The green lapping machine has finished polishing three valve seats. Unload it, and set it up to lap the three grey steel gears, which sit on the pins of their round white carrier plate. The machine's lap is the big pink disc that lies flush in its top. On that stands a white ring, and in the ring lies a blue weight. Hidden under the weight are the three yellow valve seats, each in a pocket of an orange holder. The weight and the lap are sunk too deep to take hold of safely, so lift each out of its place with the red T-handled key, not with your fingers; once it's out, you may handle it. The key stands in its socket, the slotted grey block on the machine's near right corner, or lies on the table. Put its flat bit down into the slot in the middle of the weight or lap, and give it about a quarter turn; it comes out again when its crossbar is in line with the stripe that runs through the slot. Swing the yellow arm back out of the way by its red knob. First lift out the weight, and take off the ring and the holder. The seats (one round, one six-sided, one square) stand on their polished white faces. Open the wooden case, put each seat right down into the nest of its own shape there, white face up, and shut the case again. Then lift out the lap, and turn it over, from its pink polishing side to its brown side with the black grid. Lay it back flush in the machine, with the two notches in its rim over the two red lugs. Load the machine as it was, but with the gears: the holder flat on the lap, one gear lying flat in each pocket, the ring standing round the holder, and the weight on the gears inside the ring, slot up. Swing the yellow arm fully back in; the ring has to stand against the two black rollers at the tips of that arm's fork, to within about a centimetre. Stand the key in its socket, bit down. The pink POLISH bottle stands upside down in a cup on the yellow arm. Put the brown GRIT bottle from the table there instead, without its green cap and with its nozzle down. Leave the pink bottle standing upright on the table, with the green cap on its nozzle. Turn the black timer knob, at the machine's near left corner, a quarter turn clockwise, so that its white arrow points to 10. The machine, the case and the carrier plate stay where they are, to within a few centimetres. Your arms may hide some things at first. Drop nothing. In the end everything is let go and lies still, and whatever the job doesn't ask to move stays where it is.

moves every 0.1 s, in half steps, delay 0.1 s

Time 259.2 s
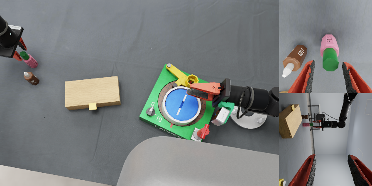C572 R537646299401499515500400500043 L399673341499600500517500598035

L503472410502504498511
L506502408500504500506
L505528422
L503532461
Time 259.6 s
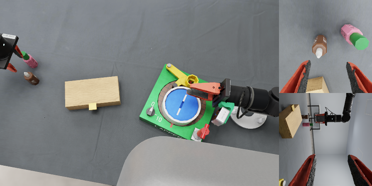C572 R537646299401499515500400500043 L402671325500600501519499598046

L501524492
L499512506
L501506508
L501504504
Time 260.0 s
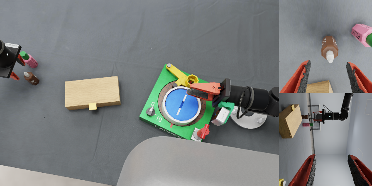C572 R537646299401499515500400500043 L402674324500600500519500598046

L501502504
hold
hold
hold
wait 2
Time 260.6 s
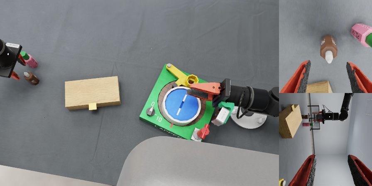C572 R537646299401500515500400500043 L402674324500600500519500598046

hold
L500516498
L500530498
L499546496
L500554498500498500500
L502548498
